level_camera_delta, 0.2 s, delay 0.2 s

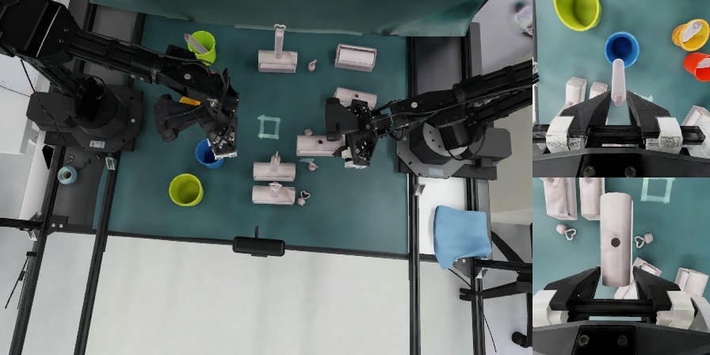R 182 767 242, -37 93 2, 2 -1 100, 45. L -98 709 243, -11 99 -4, -21 1 98, 19. Camera 901, 1 98 20, 100 -1 0

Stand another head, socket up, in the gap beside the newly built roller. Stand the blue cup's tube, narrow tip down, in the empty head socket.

R443519517500500505455 L495490506497481489481
